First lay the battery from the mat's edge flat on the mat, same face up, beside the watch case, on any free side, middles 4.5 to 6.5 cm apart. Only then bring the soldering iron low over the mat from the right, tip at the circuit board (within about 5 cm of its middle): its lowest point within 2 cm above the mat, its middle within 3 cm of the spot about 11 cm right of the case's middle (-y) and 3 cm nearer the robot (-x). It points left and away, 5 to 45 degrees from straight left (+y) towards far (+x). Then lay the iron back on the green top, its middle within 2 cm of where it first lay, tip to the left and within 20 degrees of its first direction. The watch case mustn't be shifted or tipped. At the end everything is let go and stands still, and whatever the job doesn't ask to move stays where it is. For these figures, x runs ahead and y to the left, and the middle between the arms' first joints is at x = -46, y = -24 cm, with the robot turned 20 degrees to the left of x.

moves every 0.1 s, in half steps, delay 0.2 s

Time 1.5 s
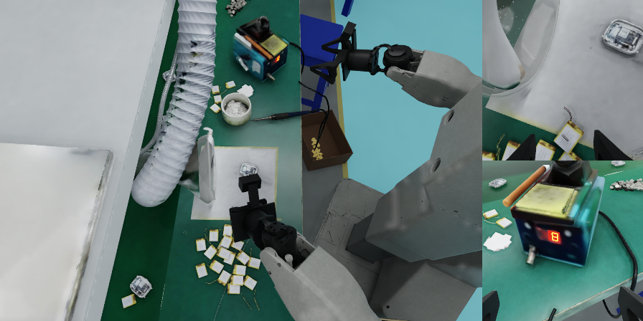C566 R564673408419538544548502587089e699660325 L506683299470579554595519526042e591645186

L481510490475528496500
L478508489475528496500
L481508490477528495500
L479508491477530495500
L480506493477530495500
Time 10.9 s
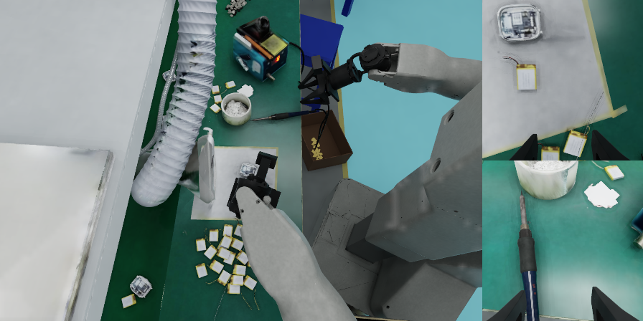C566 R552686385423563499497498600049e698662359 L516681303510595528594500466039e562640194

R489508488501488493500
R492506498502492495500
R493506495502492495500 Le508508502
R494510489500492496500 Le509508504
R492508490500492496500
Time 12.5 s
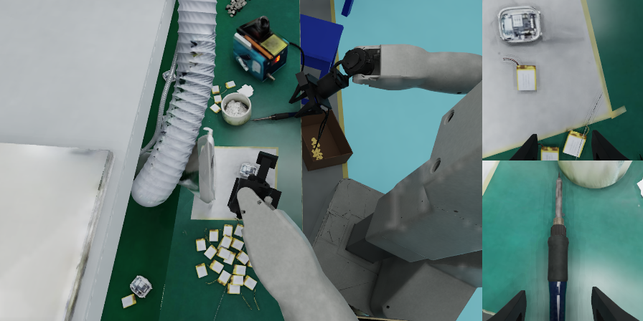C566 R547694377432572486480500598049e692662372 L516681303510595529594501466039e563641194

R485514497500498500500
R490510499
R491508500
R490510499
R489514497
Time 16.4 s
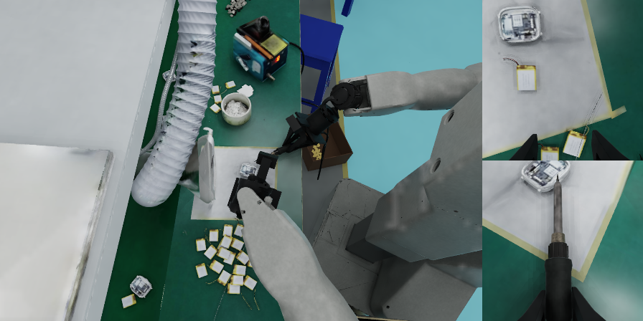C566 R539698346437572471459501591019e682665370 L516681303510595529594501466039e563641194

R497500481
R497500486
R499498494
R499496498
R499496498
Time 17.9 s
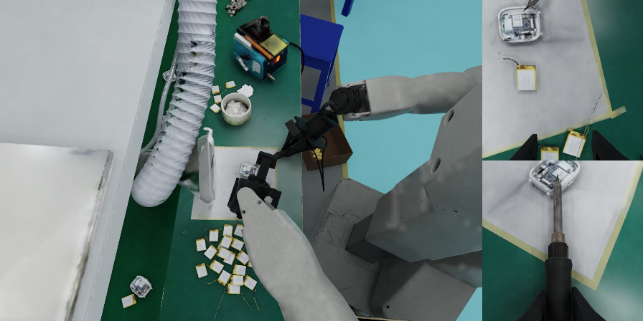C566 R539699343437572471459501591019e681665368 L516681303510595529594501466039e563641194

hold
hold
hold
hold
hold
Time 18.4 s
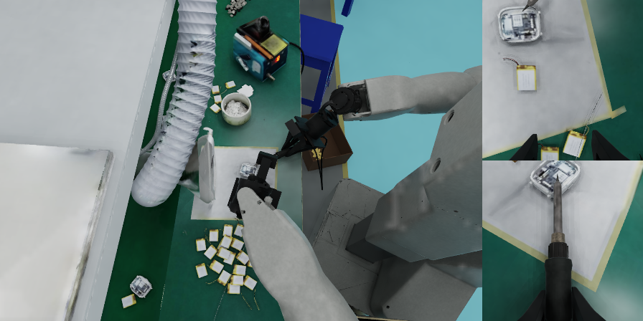C566 R539699343436571471459501591019e681665368 L516681303510595529594501466039e563641194

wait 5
R503490521
R504482545
R505486568502506499490
R507498583504512498490
R506500574500514500490
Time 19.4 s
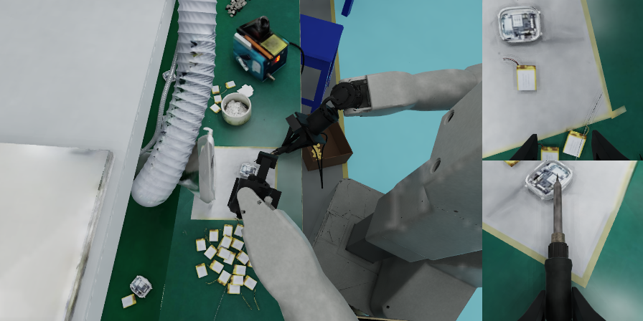C566 R539697347436571471460501591019e682665369 L516681303510595529594501466039e563641194

R510504568499512498490
R512508560499512498490
R508506553499510498490
R509506545499508498490
R504504525
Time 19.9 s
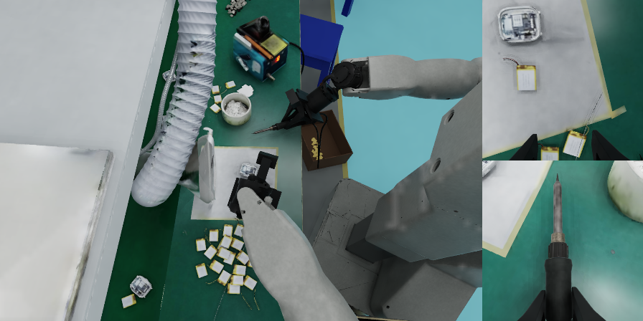C566 R540696366433571479470500596019e684664372 L516681303510595529594501466039e563641194

R503510519
R502516517500502500490
R503518519
R504514516
R502510517
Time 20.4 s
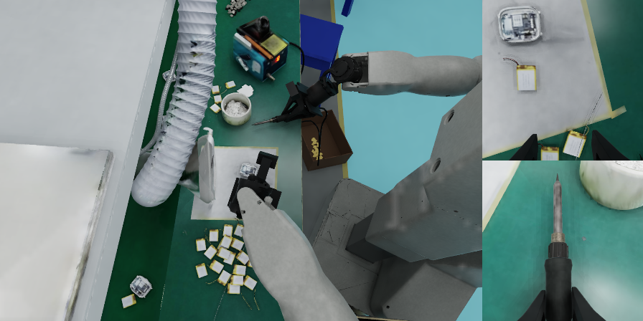C566 R540698372432571482474500596019e685663373 L516681303510595529594501466039e563641194

R502508512497502499490
R503512510
R502514504
R503514501
R503510501
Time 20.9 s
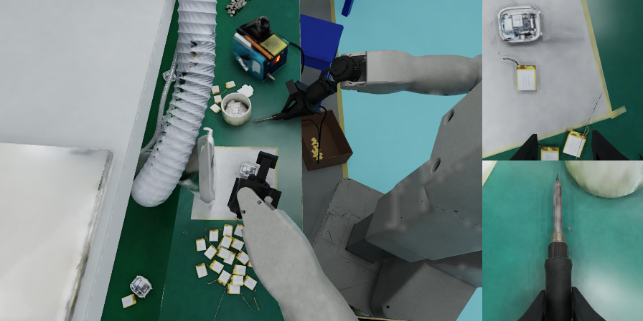C566 R541700376432571483475500597019e686663373 L516681303510595529594501466039e563641194

R502506499
R502506499
R503504501
R501504502
R501506502
R503504501
R501504502
R501504502
R501504502
R503504501
R501504502
R501504502
R501504502
R503504501
R503504501
R501504502
R501504502
hold
R503504501
R501504502
R501504502502500499523
R501504502502500499523
R504504498500500500519
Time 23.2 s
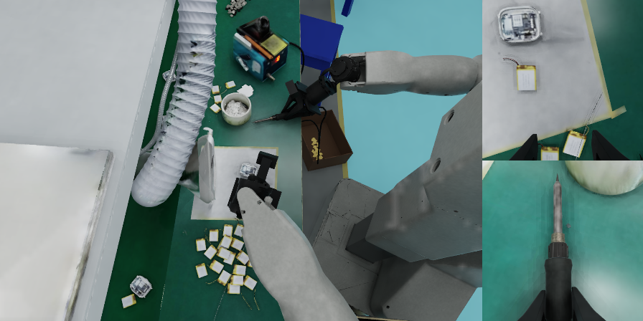C566 R541701376432571482475500597021e686663373 L516681303510595529594501466039e563641194

R503504489
R505504488
R505504488
R503504489
R514482492
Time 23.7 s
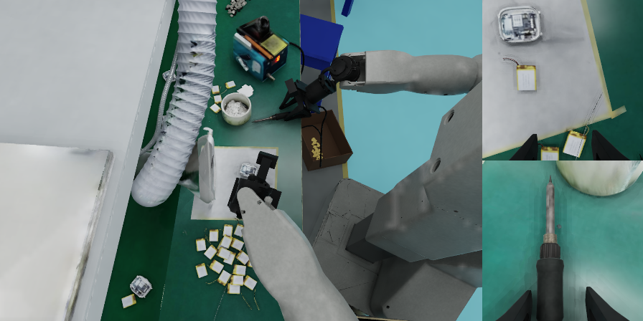C566 R540701378431571484476498597040e686663374 L516681303510595529594501466039e563641194

R525460496
R537426500
R542404511
R528434510
R512478498
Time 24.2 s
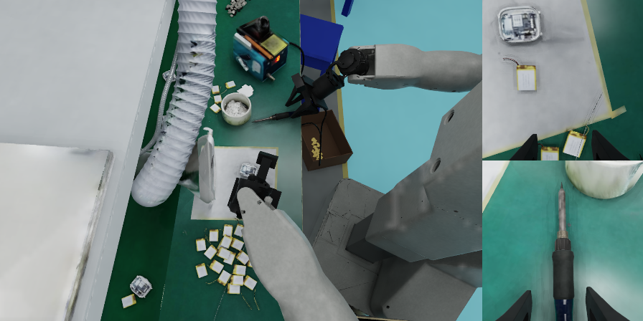C566 R545692377432571483476500597040e689662374 L516681303510595529594501466039e563641194

R505504493
R502502492
R502498495
hold
hold
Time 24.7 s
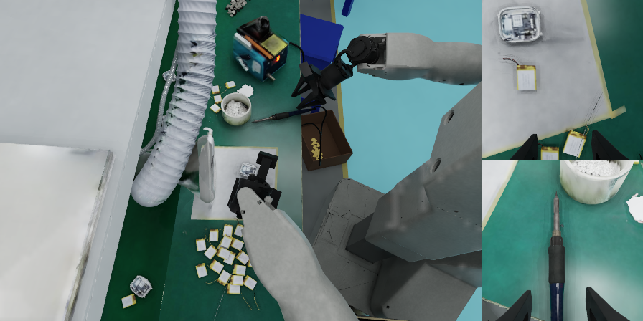C566 R548686378431571483476499597040e692660377 L516681303510595529594501466039e563641194

hold
hold
hold
hold
hold
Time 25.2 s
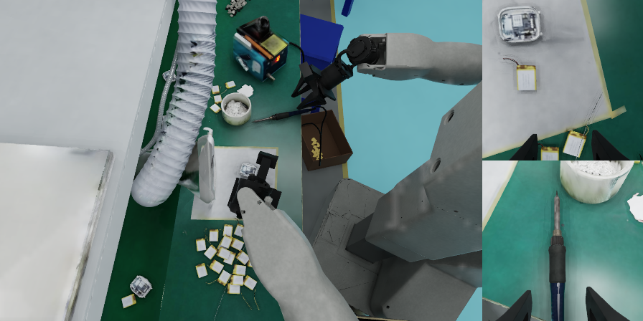C566 R548686378432571483476499597040e692660377 L516681303510595529594501466039e563641194

hold
hold
hold
hold
hold
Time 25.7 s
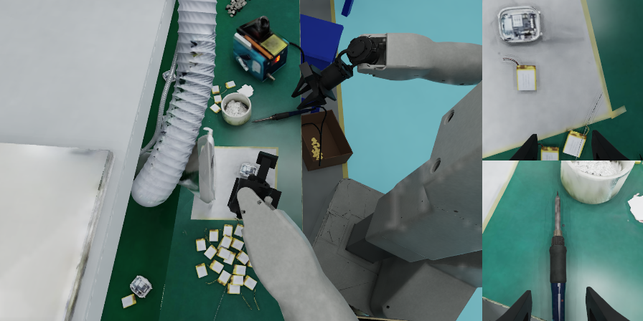C566 R548686378432571483475499597040e692660377 L516681303510595529594501466039e563641194

done
